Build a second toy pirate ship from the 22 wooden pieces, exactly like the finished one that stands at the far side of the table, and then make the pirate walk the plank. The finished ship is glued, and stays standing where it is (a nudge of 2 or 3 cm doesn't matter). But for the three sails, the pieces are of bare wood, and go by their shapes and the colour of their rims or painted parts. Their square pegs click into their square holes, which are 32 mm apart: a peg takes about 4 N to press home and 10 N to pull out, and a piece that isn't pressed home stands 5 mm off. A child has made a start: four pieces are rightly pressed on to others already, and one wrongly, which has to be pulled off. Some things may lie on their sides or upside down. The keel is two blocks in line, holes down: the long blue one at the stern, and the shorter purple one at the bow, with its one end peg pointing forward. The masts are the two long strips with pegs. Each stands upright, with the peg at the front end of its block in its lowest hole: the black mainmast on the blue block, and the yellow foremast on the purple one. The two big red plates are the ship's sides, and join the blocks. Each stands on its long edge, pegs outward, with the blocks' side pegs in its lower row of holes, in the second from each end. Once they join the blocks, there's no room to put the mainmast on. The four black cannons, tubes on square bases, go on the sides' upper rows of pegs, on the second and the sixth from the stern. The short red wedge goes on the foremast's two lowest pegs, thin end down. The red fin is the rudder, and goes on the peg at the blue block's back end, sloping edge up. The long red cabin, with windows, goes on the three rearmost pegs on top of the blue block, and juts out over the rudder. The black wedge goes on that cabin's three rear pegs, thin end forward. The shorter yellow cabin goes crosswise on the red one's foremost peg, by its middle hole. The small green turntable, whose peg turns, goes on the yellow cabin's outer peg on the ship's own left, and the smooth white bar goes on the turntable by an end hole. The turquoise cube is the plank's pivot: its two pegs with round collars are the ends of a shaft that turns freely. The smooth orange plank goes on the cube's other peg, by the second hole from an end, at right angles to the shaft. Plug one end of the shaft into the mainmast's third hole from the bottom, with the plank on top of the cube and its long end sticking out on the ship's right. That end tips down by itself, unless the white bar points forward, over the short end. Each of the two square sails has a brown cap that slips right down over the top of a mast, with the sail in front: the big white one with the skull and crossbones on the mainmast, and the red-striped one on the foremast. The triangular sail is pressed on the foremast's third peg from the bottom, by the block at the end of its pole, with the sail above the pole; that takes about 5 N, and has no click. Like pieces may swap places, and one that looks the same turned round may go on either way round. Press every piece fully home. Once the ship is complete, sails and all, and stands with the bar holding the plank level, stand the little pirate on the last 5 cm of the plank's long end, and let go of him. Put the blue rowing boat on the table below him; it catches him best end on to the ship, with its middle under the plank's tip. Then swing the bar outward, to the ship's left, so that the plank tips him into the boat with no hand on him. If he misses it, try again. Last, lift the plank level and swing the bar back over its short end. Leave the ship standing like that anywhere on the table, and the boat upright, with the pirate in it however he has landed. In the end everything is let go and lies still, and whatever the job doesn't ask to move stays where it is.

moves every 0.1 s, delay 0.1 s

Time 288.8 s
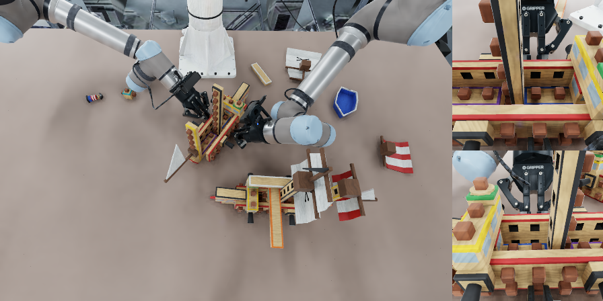C565 R492676363566562458446501416013 L514677350444574537555499584014

L497500502
L498500501
L498500501
hold
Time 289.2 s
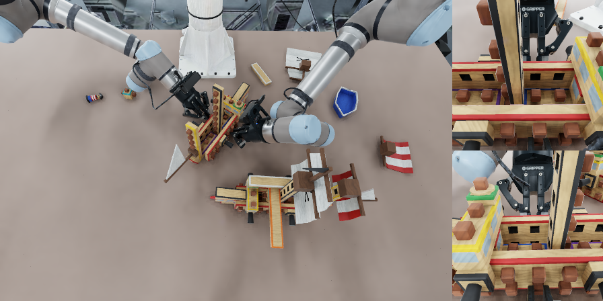C565 R492676363566562458446501416013 L513677350444574537554499584013

L498500501
L498500501
L498500501
L497500501
L497500502
L497500502
L497500502
L498500501
hold
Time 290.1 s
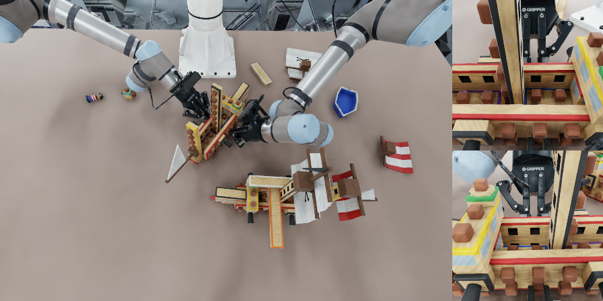C565 R492676363566562458446501416013 L512677350444574537554499584013

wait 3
L500500500
L501500499
L502500499
L503500498500499500490
L504500498
L504500497
L504500497500498499490
L504499497501497499490
L503499498
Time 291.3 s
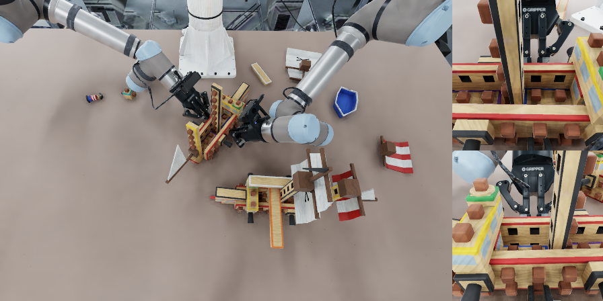C565 R492676363566562458446501416013 L513677350444574537554499584013

L502499498
L501499499
hold
hold
